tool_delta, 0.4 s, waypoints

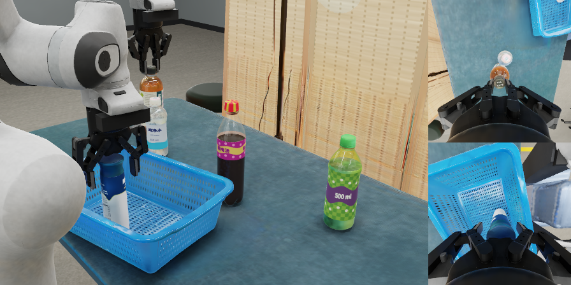R -194 435 827, -1 100 0, -81 -1 -59, 82. L -174 333 1282, -1 100 -1, -79 -1 -61, 28. Camera 569, 0 40 92, 100 0 0

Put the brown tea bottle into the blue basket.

R512477403500500500500 L500500369500500500473
